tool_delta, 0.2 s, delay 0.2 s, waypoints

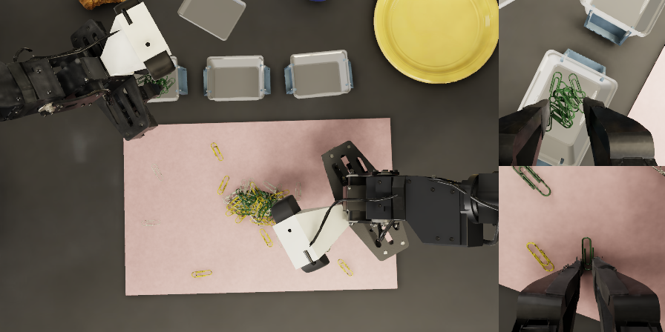R 135 848 10, 1 100 0, -48 0 88, 7. L -145 811 173, 41 88 22, 49 0 -87, 25. Camera 862, -2 100 7, 100 2 0

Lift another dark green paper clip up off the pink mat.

R500500480493514508496 L517514475500500500502
